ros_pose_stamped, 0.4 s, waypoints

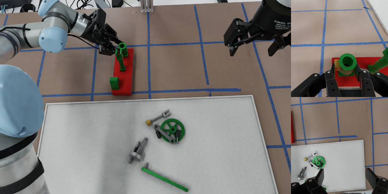R 474 -250 362, 3 -2 -100, -7 -100 2, 88. L 725 112 77, -5 -71 -70, -100 6 1, 43. Camera 176 -4 792, 41 2 -91, -2 -100 -4
right_pose: {position: {x: 0.4737, y: -0.2500, z: 0.3622}, orientation: {x: 0.999, y: -0.036, z: 0.014, w: 0.010}}
right_gripper: {position: 0.0875}
left_pose: {position: {x: 0.7245, y: 0.1116, z: 0.0768}, orientation: {x: 0.636, y: -0.669, z: 0.261, w: 0.284}}
left_gripper: {position: 0.0431}

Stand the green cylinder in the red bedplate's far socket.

right_gripper: {position: 0.0876}
left_pose: {position: {x: 0.7257, y: 0.1116, z: 0.0727}, orientation: {x: 0.635, y: -0.669, z: 0.261, w: 0.283}}
left_gripper: {position: 0.0028}
